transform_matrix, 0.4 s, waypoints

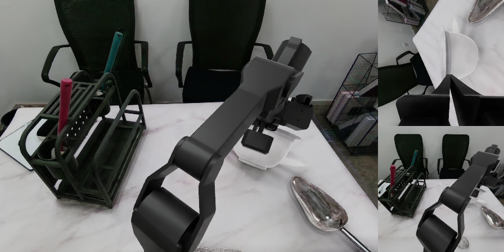R 437 165 251, 54 26 -80, -70 -40 -59, 0. Camera 36 -80 642, 40 59 -70, 84 -55 1
matrix: 0.471 -0.700 0.536 0.437 -0.881 -0.397 0.257 0.165 0.033 -0.594 -0.804 0.251; gripper: 0.000

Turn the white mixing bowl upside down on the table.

matrix: 0.485 -0.742 0.462 0.448 -0.874 -0.417 0.249 0.172 0.008 -0.525 -0.851 0.240
